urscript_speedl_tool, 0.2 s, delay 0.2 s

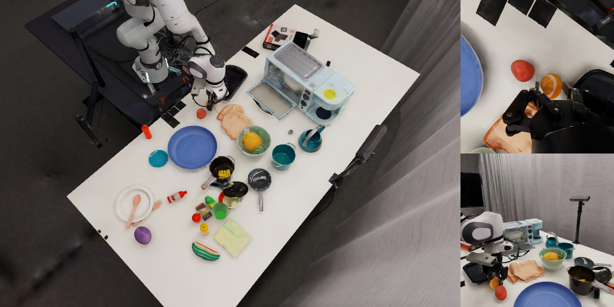R -102 1359 992, -14 99 3, 18 -1 98, 62. Camera 1380, 0 89 45, 100 0 0

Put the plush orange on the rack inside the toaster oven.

speedl(in_tool([0.000, 0.001, -0.002, 0.00, 0.00, 0.00]), a=5)
rq_move(74)
